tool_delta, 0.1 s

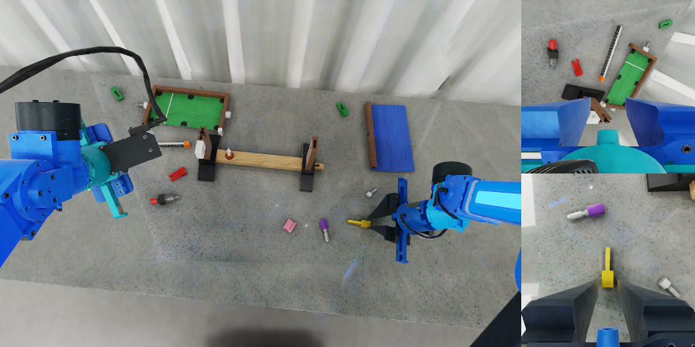R 245 721 181, -49 87 11, 16 -3 99, 22. L -244 516 241, 2 84 54, -34 -50 80, 38. Camera 750, 0 92 38, 100 0 0

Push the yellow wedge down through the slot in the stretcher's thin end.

R499499509500500501499 L500500500500500500499
